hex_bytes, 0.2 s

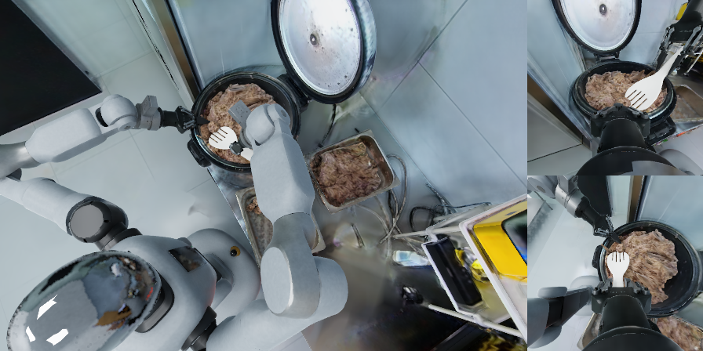R -83 875 341, -31 93 20, 70 8 71, 35. L -193 943 459, 78 59 21, 25 1 -97, 0. Camera 1219, 0 96 27, 100 0 0

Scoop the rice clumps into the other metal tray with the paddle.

80080080C800800800FFF81B86283A800800800FFF
